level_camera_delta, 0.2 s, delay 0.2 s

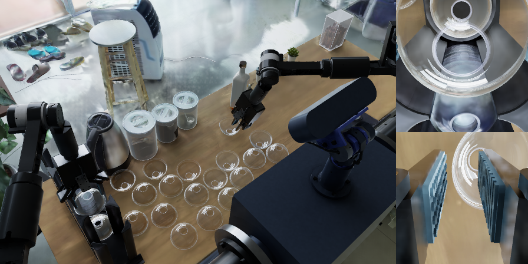R 159 1004 945, -19 93 30, -50 -36 79, 19. L -327 891 537, -3 100 -1, -82 -3 -57, 74. Camera 1114, 0 74 67, 100 0 0

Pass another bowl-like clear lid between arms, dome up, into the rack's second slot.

R508515506500500500501 L500526500501499500499
